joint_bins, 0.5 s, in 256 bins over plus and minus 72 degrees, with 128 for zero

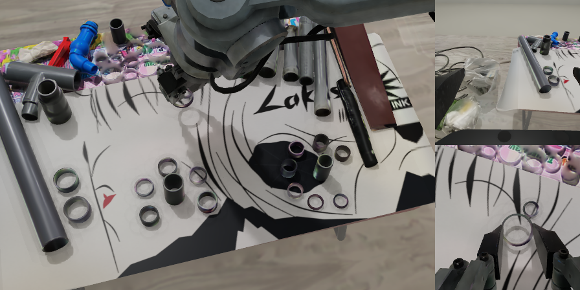R joints 25 67 -72 80 148 -25 63, 614 -59 46, 34 0 -94, 0 -100 0, 31. L joints 101 -63 -72 -135 -39 35 25, 415 320 217, 91 -28 -30, -29 -96 2, 101. Camera 221 154 705, 39 -27 -88, -57 -82 0

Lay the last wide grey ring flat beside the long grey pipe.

128 128 128 128 128 128 128 70 128 128 128 128 128 128 128 255
